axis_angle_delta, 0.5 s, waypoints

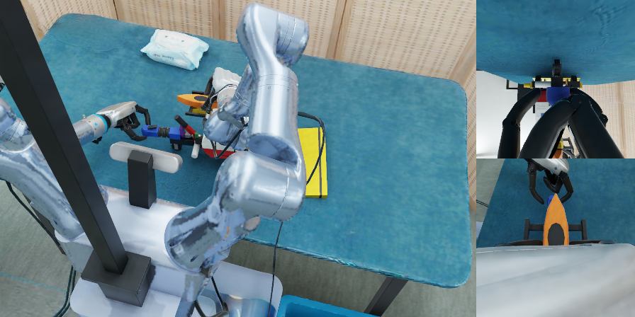R 399 8 209, -6 72 -69, 99 10 2, 27, tips -7 98 113, -25 119 141, -25 80 84, -39 82 69, -57 80 62. L 374 173 68, 13 -86 -50, 99 15 0, 36, tips 28 91 118, 56 120 141, 46 80 85, 53 84 62, 67 80 48. Camera -353 -277 1058, 57 15 -80, 27 -96 1

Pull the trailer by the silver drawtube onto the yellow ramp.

right position: 0.1 -0.8 -0.3; rotation: 0.20 -0.63 0.75 0.6; gripper: 0.0; thumb: 0.0 0.0 0.0; index: 0.0 0.0 0.0
left position: 0.1 -0.2 -0.1; rotation: 0.87 -0.23 -0.43 0.3; gripper: 0.0; thumb: -0.2 0.2 -0.3; index: 0.0 -0.4 -0.2
